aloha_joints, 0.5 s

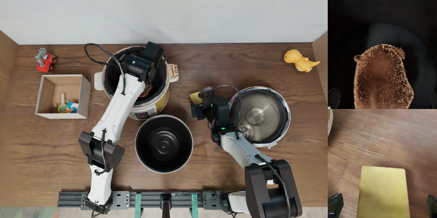R joints 11 99 41 18 -8 -6, 419 -157 72, 73 26 -64, 33 -94 0, 81. L joints -24 132 133 -79 -23 -71, 476 117 177, 34 29 -89, 76 -65 8, 87. Camera 156 0 858, 27 1 -96, 0 -100 -1
[-0.423, 2.309, 2.326, -1.377, -0.408, -1.243, 0.95, 0.185, 1.726, 0.722, 0.310, -0.133, -0.099, 0.88]

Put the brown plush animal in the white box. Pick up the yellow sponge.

[-0.419, 2.405, 2.322, -1.374, -0.418, -1.297, 0.96, 0.187, 1.833, 0.663, 0.445, -0.130, -0.086, 0.88]
